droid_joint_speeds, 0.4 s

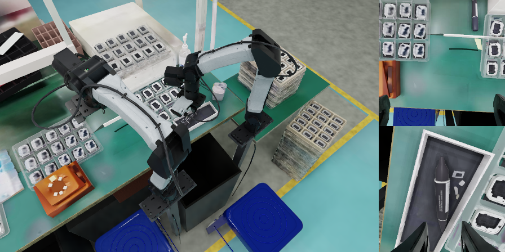R joints 39 91 62 -60 -1 -66, 207 -58 84, 0 1 -100, 96 27 0, 33. L joints 12 77 98 -84 6 11, 274 272 313, 45 -1 -89, -1 -100 1, 98. Camera -261 352 912, 41 -35 -84, -65 -76 0

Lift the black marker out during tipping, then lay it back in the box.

[0.00, 0.00, 0.00, 0.00, 0.00, -0.01, 0.67, 0.00, 0.00, 0.00, 0.00, 0.00, 0.00, 0.00]
